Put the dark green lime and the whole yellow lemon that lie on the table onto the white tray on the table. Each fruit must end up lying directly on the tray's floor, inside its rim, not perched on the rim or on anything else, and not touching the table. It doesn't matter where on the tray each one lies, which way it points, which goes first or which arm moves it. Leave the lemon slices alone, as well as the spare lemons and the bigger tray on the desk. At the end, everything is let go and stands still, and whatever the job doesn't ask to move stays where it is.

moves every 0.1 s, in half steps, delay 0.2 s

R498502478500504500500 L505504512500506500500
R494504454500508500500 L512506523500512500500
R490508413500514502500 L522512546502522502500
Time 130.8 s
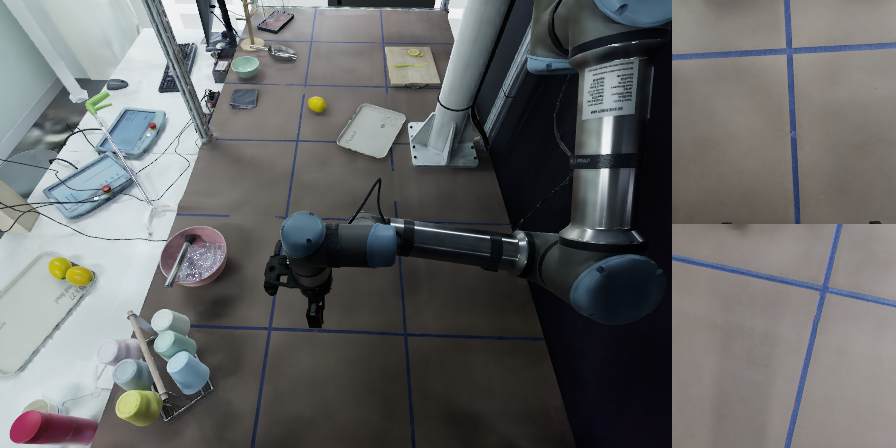C556 R504704723508600497482504598088 L493700324508600497509502600088

R485512377502520502500 L530516566502530502500
R482514337502522502500 L540522585502536502500
R479518309502524502500 L547526600502538502500
R477520289502526502500 L552528612502540504500
R476520277502526504500 L555530618502540504500
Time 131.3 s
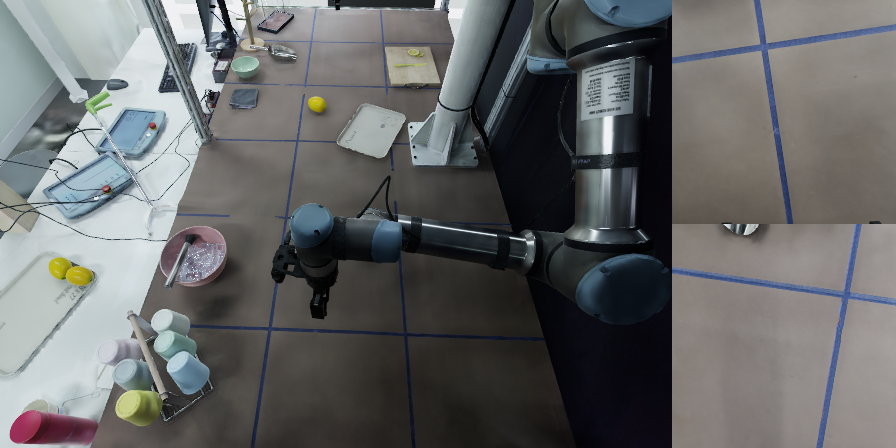C556 R502705709507600497490503599088 L496703331507600497520501598088

R474520269500526504500 L557530621502540504500
R475520267500526504500 L557530621502540502500
R475520265500526504500 L557530623504540502500
R475520265500526504500 L557530623504542502500
R475520263502526504500 L557532623504542502500
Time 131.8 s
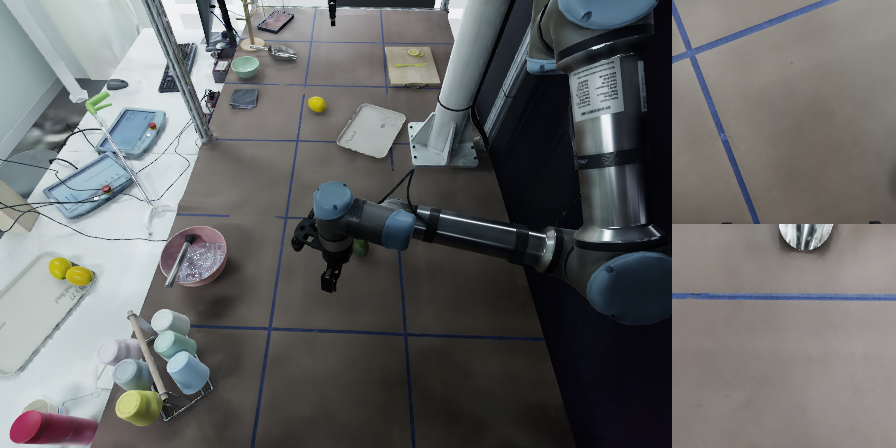C556 R498709676505600498504502600088 L504707348505600497540501592088

R475520263502526502500 L557532623502542504500
R475520263502526502500 L557534621502540504500
R475520265502526502500 L557536621502540504500
R475520265500526502500 L555542622502540504500
R475520265500526504500 L553546620504540502500
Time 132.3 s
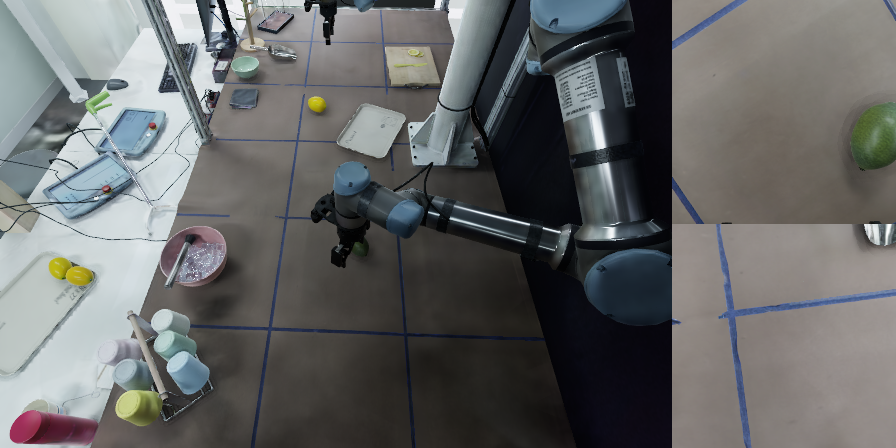C556 R494712641504600498517501598088 L513713366504600497559500581088

R475524267502528504500 L548552614504540502500
R475528267502528504500 L544554607504540502500
R474536277502528502500 L534556589504540502500
R473542290502526502500 L527556576504540504500
R474554322502526502500 L517548555502538504500
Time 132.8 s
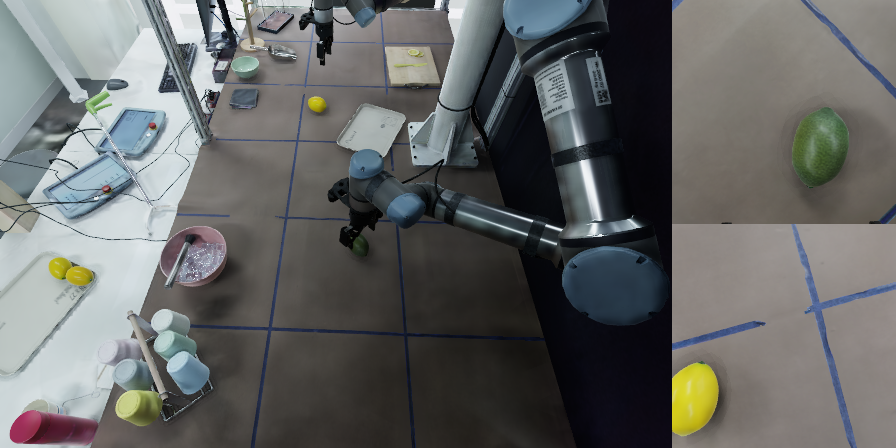C556 R490715606502600499531501595088 L521720383502600498574500567088

R475562352502526502500 L509542535502534502500
R479560395500524502500 L504528522502524502500
R484556431500522502500 L501518512500516502500
R489540461500516502500 L499510508500510500500
R494526478500510502500 L498504504
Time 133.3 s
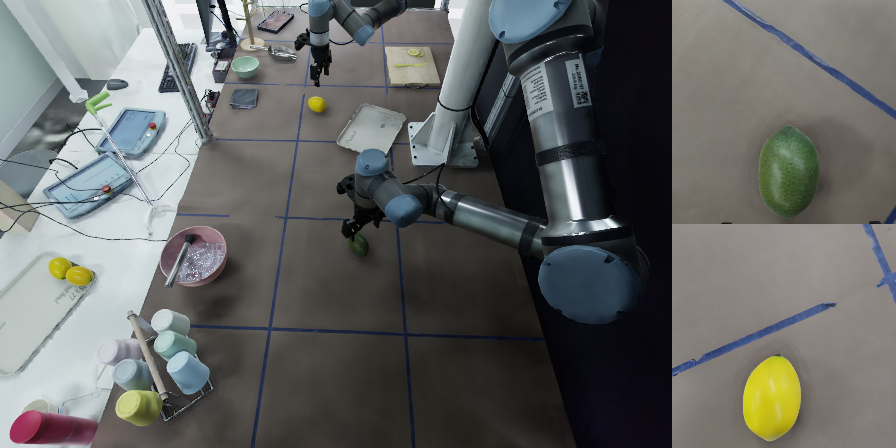C556 R486723581501600500544500590088 L523727391501600500585500553088

R497514488
R499506492
R500502496
hold
hold
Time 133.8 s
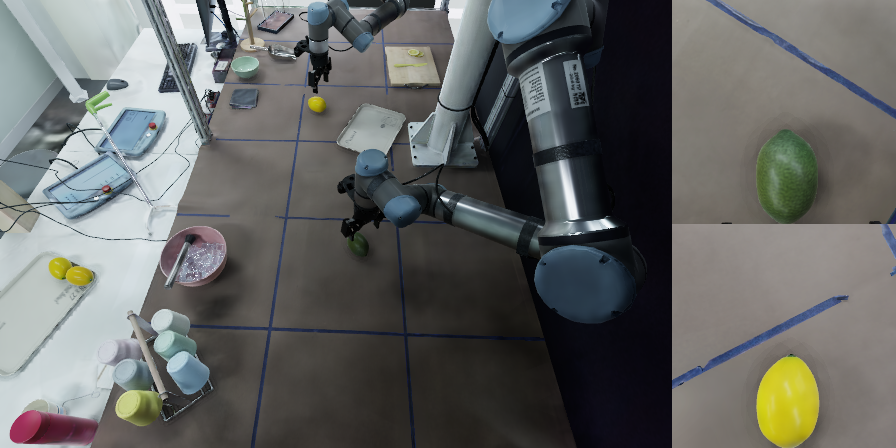C556 R485727578500600500549500587088 L523728392501600499587500550088

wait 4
R492516499500504500500 L494516505
R486532499500506500500 L489532509
R480568498500510500500 L483568516
R476598498500510500500 L479598518
R480612500500512500500 L483612516502502502500
R484616499500512500500 L487616513
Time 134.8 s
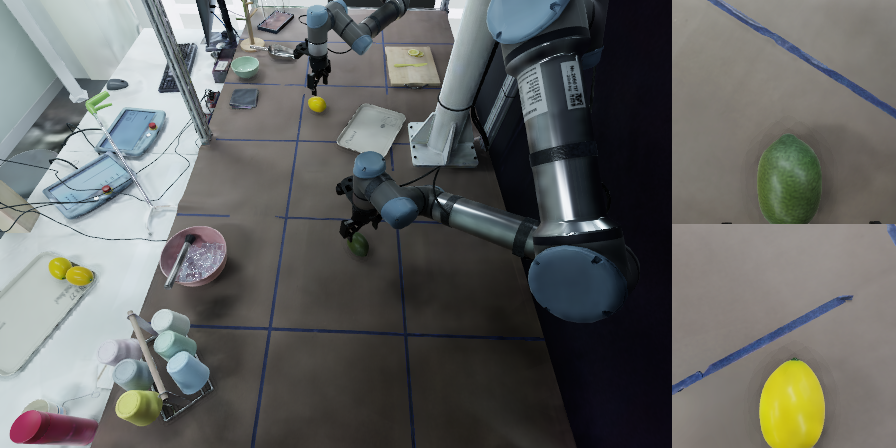C556 R484731577500600500551500586088 L522731392501600499587500550088

R490602501500510500500 L493600509
R494586501500506500500 L497586506
R496564500 L498564504
R498546502 L500546502
R500526502500500500460 L500526502500500500460
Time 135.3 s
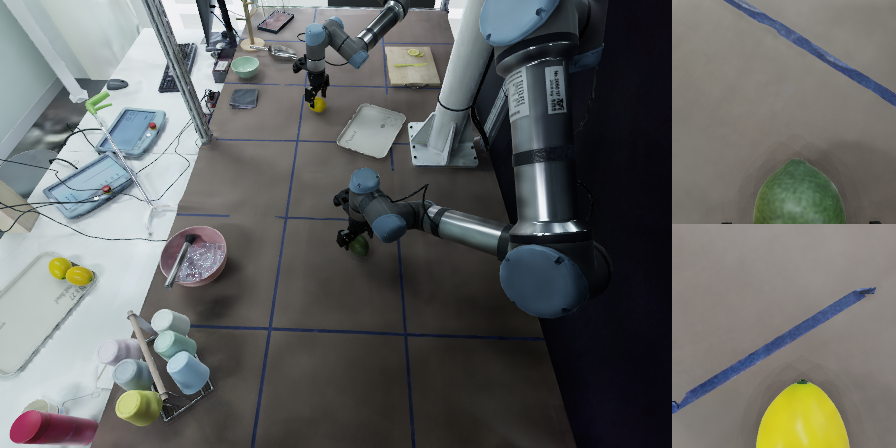C556 R481747577500600500555500583088 L520747394500600500587500549088

R500512502500500500460 L500512502500500500460
R500502500500500500460 L500502502500500500460
R500496500 L500496502
R500494500500500500460 L500494502500500500460
R500490500500500500460 L500492502500500500460
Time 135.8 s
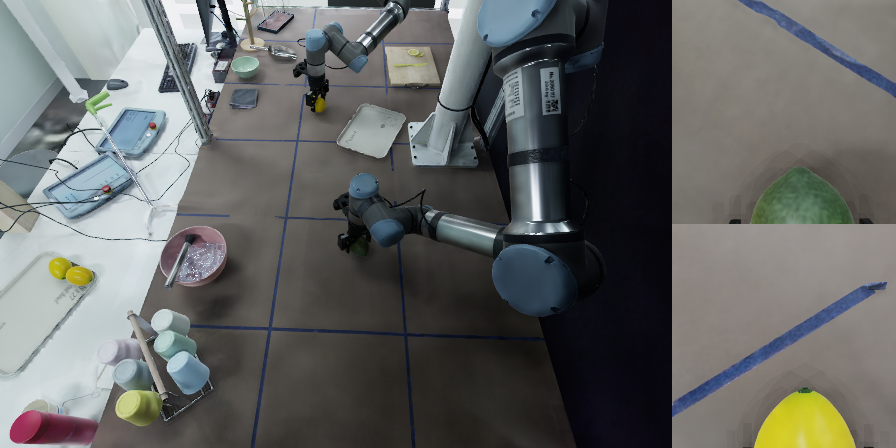C556 R481751577500600500555501583069 L520751394500600500587500549071

R500492502500500498460 L500492502500500500460
R500492502500500500460 L500494502500500500460
R498494502500500500460 L502496500500500500460
R496496502
R496496502
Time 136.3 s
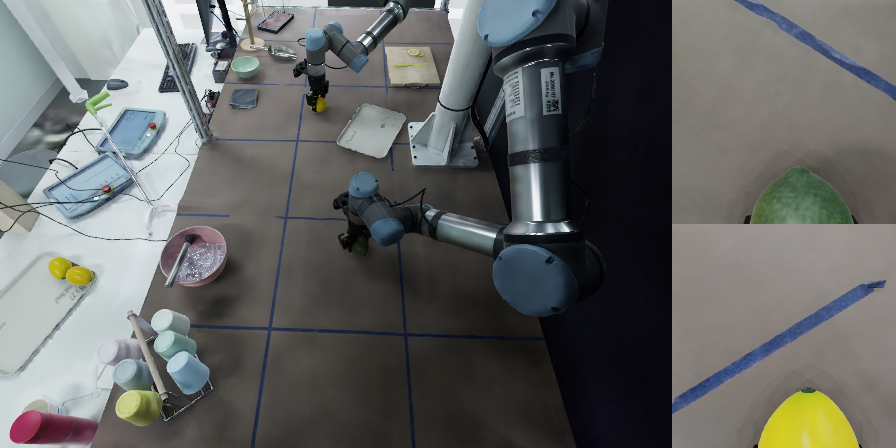C556 R482750577500600500555500583061 L520750394500600500587500550060

R496498502
R498498502
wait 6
R500484502 L500482500
R500468502 L500464500
R506432499 L501430508
R514404497 L501402512
R551384483 L504386544
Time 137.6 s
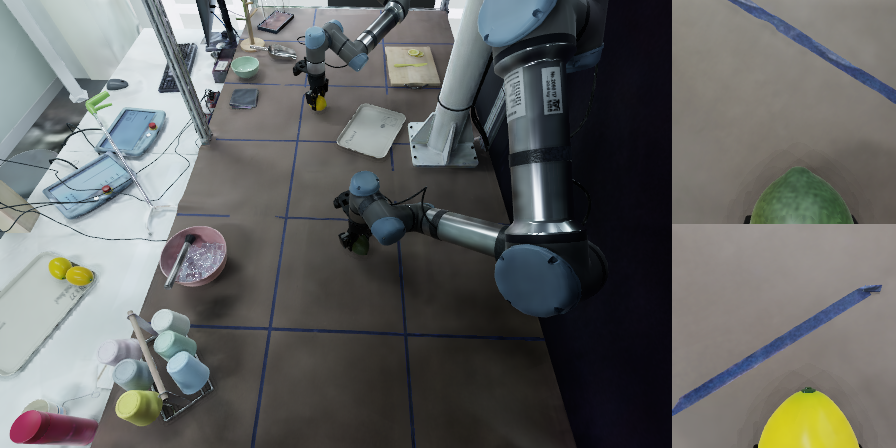C556 R481748577500600500555500583061 L520748394500600500587500549060

R584372473 L508376572
R627396459 L512398609
R660424448 L516422639
R685456439 L518450661
R697476436 L521472673
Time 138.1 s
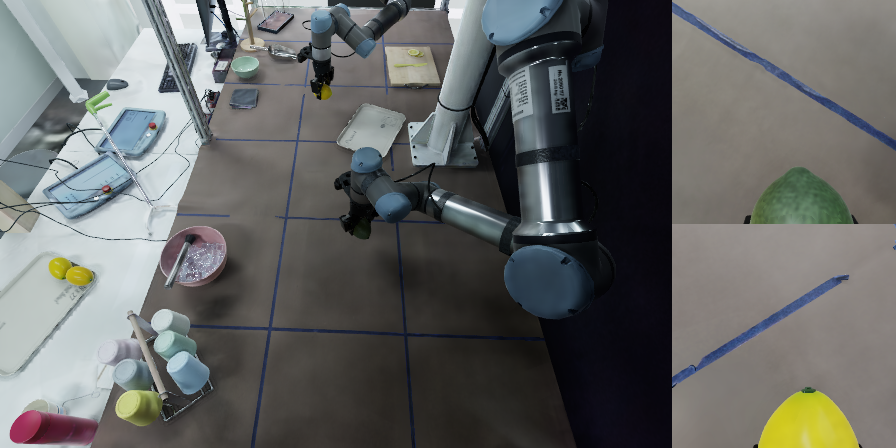C556 R490732574499600500555501583061 L521732402500600500587500549060

R703488434 L522484681
R705494434 L522492683
R705506434 L522496685
R705514434 L523496687
R682546442 L523498687
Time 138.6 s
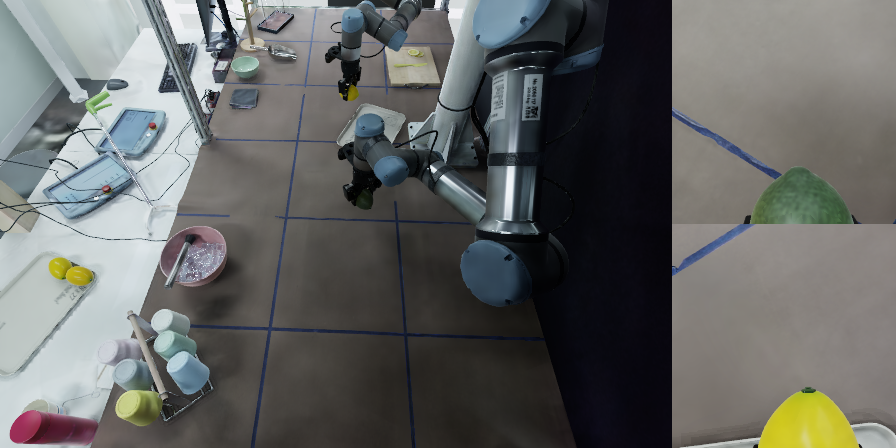C556 R522728564499600500555500583061 L524728431500600500587500549060

R656574450 L523498687
R613594464 L522500679
R578606475 L521500671
R549598486 L517500649
R527586492 L516500631
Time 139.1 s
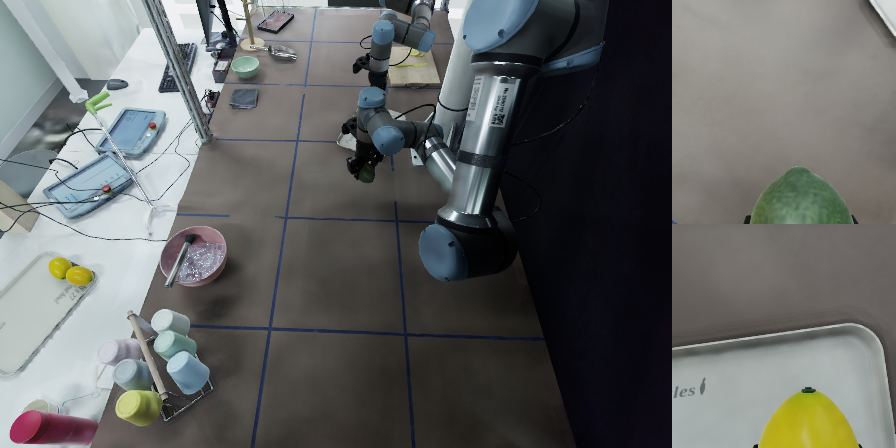C556 R544735557499600500555501583061 L527728456500600500587500549060

R516566495 L511500601
R510550497 L509500576
R506532497 L506500550
R504520498 L504500528
R504512498 L501502514
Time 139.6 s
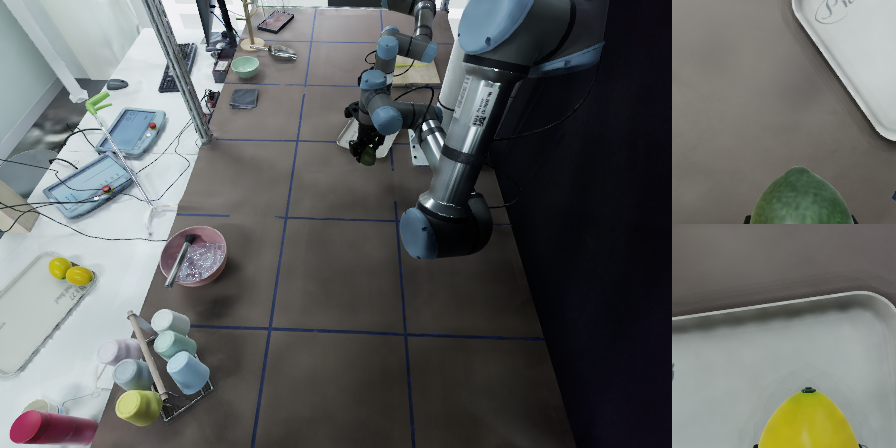C556 R548747555499600500555501583061 L529727475500600500587500549060

R504506500 L501502506
R504504498
R504502498
hold
hold
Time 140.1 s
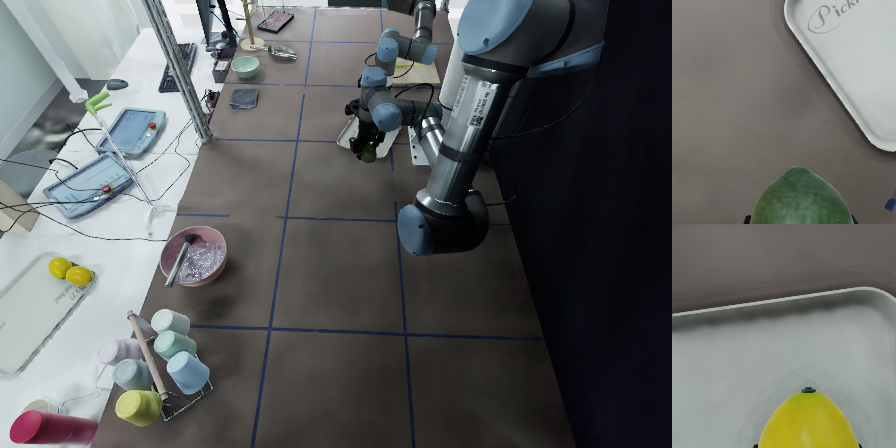C556 R548749555499600500555501583061 L530727477500600500587500549060

hold
hold
hold
R498500500500500500528
R498500500500502500527
R498498500500502500528 L501498506
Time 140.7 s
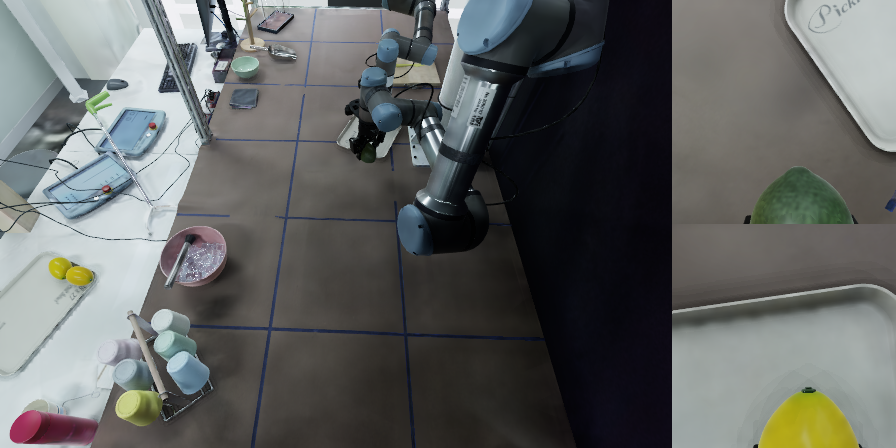C556 R549749555500600500555500583061 L529728477500600500587500550060

R498496500500502500528 L501498512
R498482502500500500526 L502500522
R498468502500500500509 L503500530
R498436502 L506500540
R499408506 L506500550
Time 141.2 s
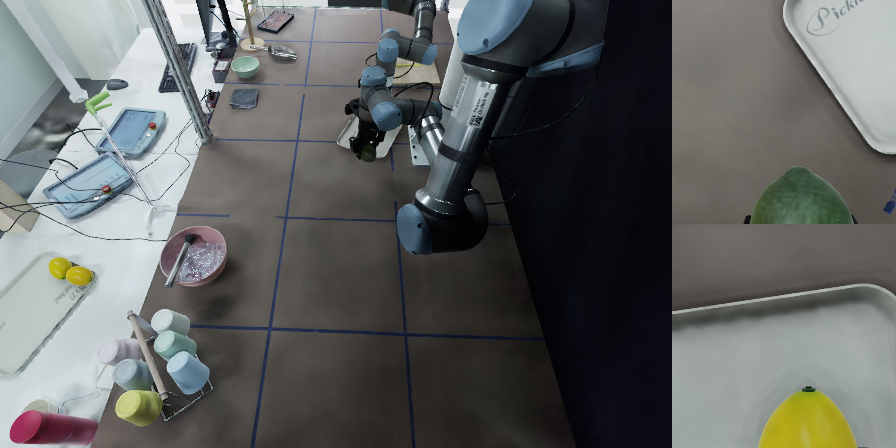C556 R548748555500600500556500583088 L530728478500600500587500550060

R489380529 L507500562
R479360552 L509500574
R462370592 L510500589
R449388625 L511500601
R439414652 L515500621
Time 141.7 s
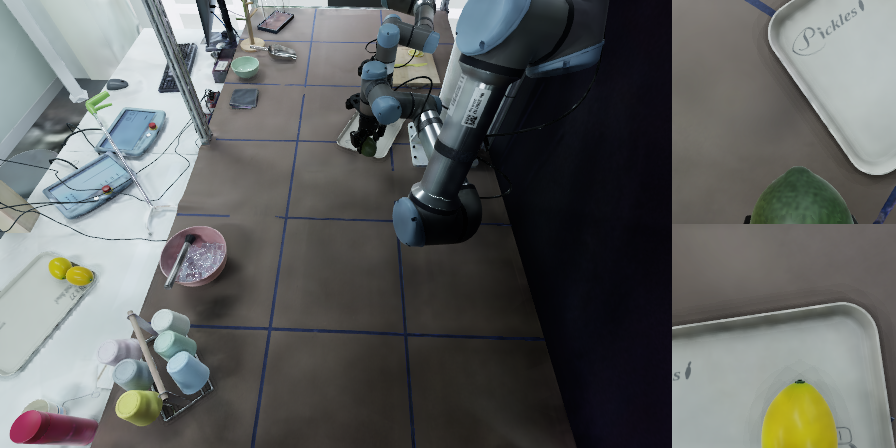C556 R547734558500600500556501583088 L530728486500600500587500550060

R432432667 L516500639
R429444677 L518508661
R426450679 L522516681
R429456675 L521546669
R431460669 L520574653
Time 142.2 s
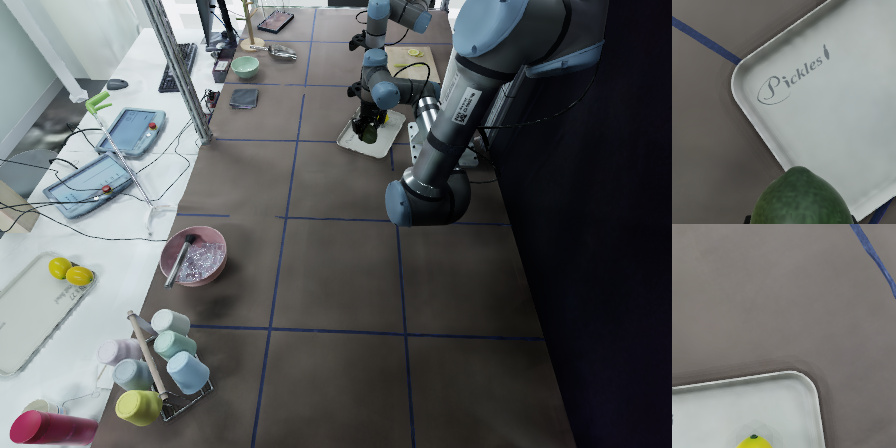C556 R538721580500600500556500583088 L532728505500600500587500550060

R441464648 L514592613
R447470631 L509604578
R461476600 L506594546
R471482577 L504584526
R480488550 L503562514
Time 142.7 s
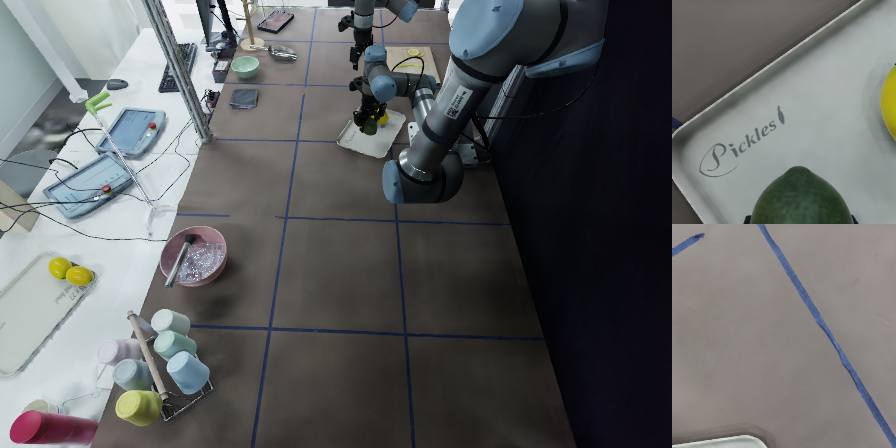C556 R528716604500600500556500583088 L535739525500600500587500550060

R489492531 L501546508
R493496517 L500528504
R497498510 L500516502
R499500506 L500508502
R500500504 L500504502
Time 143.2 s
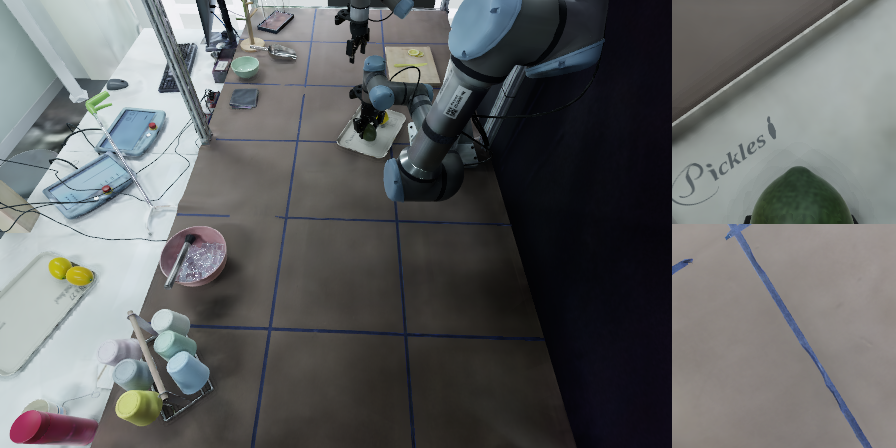C556 R525714611500600499556501583088 L535748528500600500587500550060

hold
hold
hold
hold
hold
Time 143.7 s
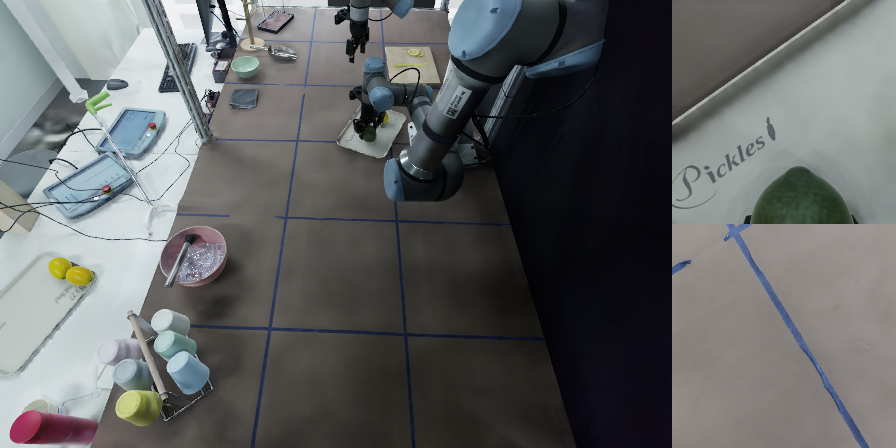C556 R525714612500600500556501583088 L535749528500600500587500550060

L500500500500500500528
L500500500500500500528
L500498500500500500528
L500494500500500500528
L500482500500500500528
L500468500500500500511
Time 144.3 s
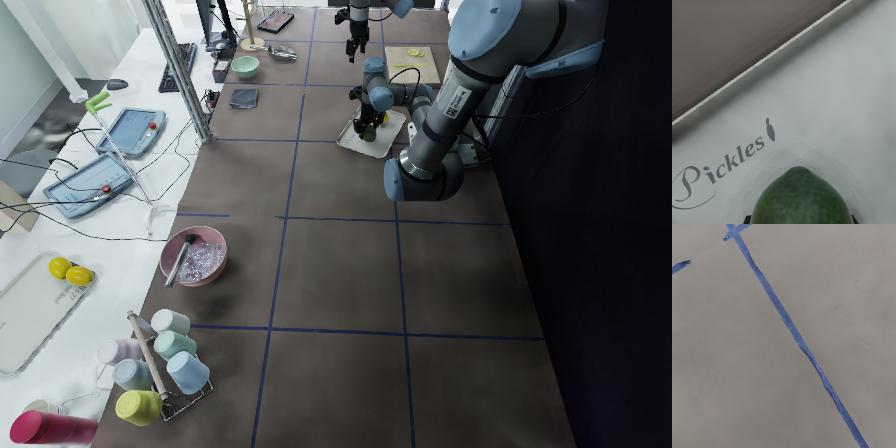C556 R525714612500600500556500583088 L535749528500600500587500550069

L500434498
L500406496
L497382488
L498366482
L498376476
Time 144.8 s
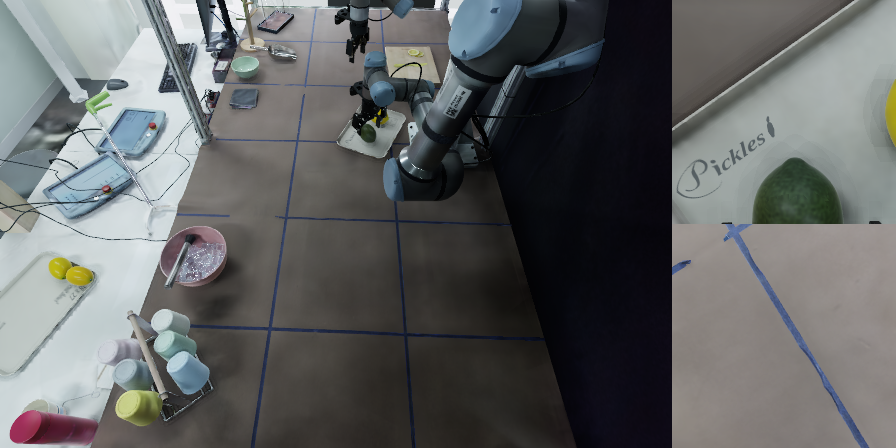C556 R525714612500600500556501583088 L535743528500600500587500550088

L498390474
L498422480
L499450486
L497472490
L497486494
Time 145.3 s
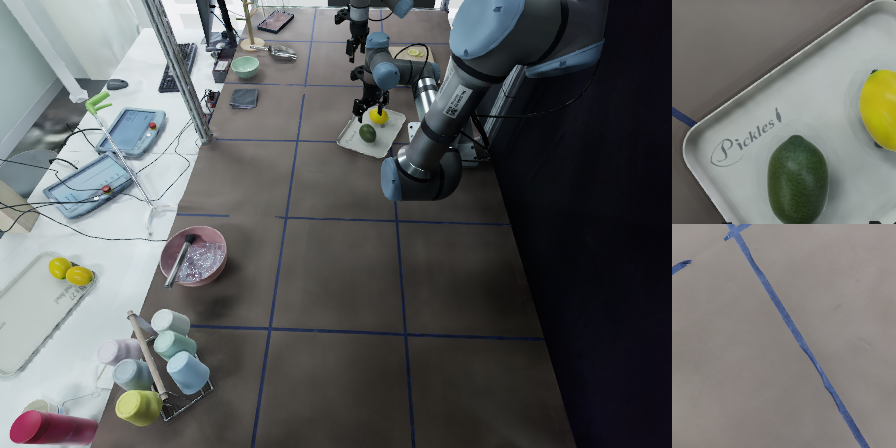C556 R525714611500600500556501583088 L535726525500600500587500550088

L498494496
hold
hold
L500506500
L500506500
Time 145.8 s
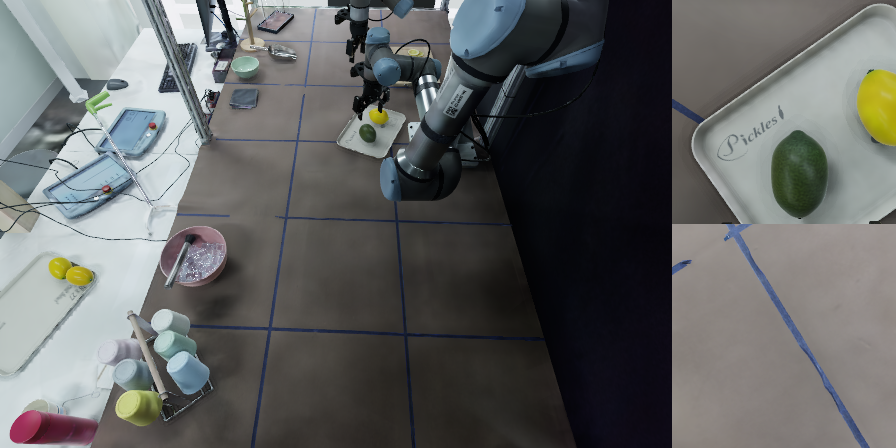C556 R525714611500600500556501583088 L535722524500600500587500549088

L500504502
L500504500
hold
hold
hold
hold
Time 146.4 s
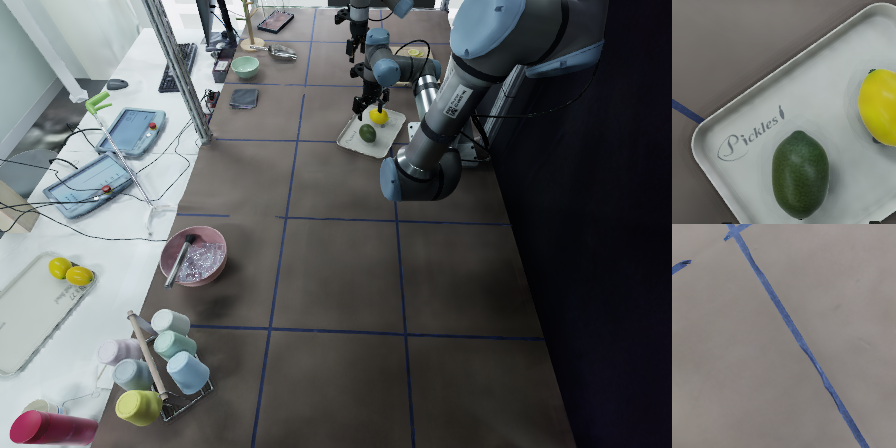C556 R525714611500600500556501583088 L535723524500600500587500550088

hold
hold
hold
hold
hold
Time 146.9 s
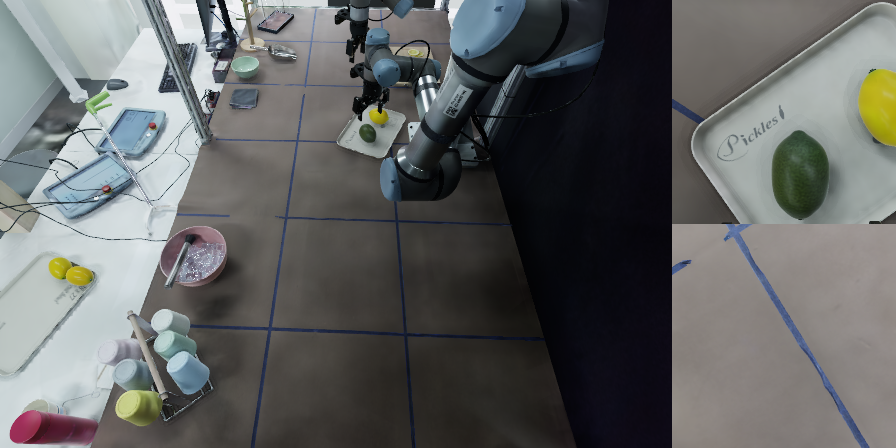C556 R525714611500600500556501583088 L535723524500600500587500550088

hold
hold
hold
hold
hold
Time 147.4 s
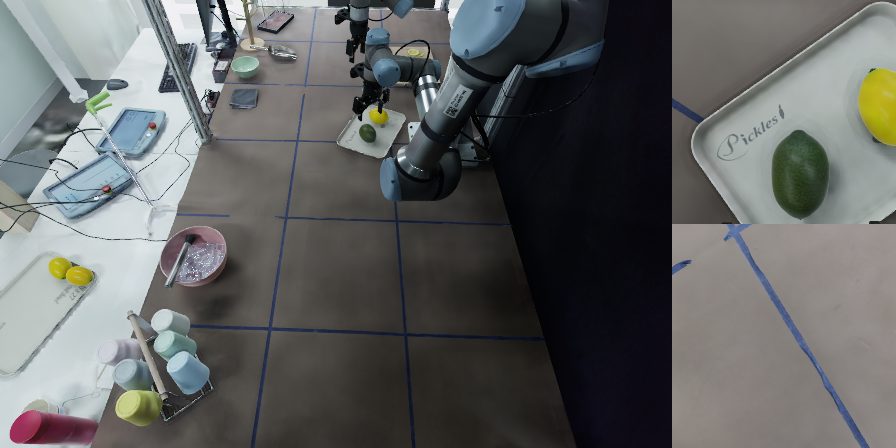C556 R525714611500600500556501583088 L535723524500600500587500550088

done
